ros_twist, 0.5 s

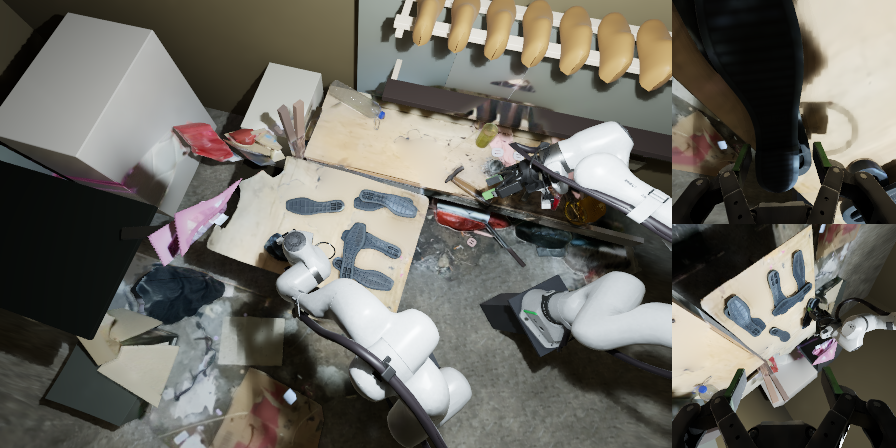R 477 -137 392, 13 70 -71, -41 69 60, 86. L 546 477 36, -11 7 -99, 18 -98 -9, 70. Camera 380 416 1349, 20 -10 -98, -43 -90 0

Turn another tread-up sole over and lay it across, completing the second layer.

right_twist: {linear: {x: 0.000, y: 0.000, z: 0.000}, angular: {x: 0.00, y: 0.00, z: 0.00}}
right_gripper: {position: 0.085}
left_twist: {linear: {x: 0.001, y: 0.001, z: 0.005}, angular: {x: 0.01, y: 0.00, z: -0.01}}
left_gripper: {position: 0.017}
